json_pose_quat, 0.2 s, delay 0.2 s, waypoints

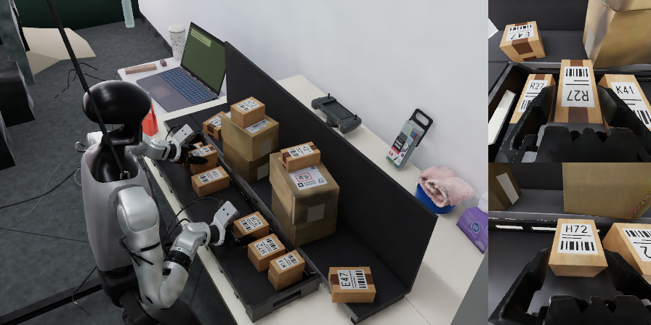R 282 -102 36, 92 6 -38, 6 -100 0, 71. L 289 224 68, 87 3 -49, 3 -100 0, 59. Camera -117 -874 994, 35 69 -64, 89 -46 -1
{"right": {"position": [0.282, -0.102, 0.036], "rotation": [0.016, -0.831, -0.026, -0.556], "gripper": 0.071}, "left": {"position": [0.289, 0.224, 0.068], "rotation": [0.007, -0.864, -0.014, -0.502], "gripper": 0.059}}

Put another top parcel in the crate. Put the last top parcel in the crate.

{"right": {"position": [0.292, -0.102, 0.075], "rotation": [0.017, -0.831, -0.027, -0.555], "gripper": 0.072}, "left": {"position": [0.300, 0.221, 0.105], "rotation": [0.005, -0.864, -0.015, -0.503], "gripper": 0.061}}
